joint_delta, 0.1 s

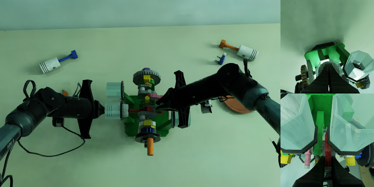R joints 18 106 -67 56 57 75, 322 -48 154, 2 72 -69, -100 1 -1, 10. L joints -12 95 -52 -45 38 -64, 321 130 122, 25 -51 -83, 95 -2 30, 0. Camera 18 12 855, 44 0 -90, -2 -100 -1

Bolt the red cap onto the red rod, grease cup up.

R501502499501499507490
